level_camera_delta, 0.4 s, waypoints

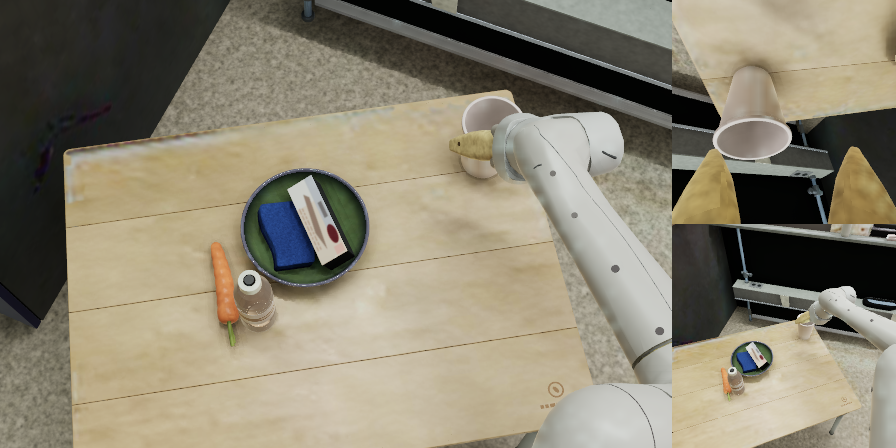R 231 1133 619, -20 84 50, -98 -15 -14, 104. Camera 1317, 0 92 40, 100 0 0

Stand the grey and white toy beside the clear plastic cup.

R389486400516456503501
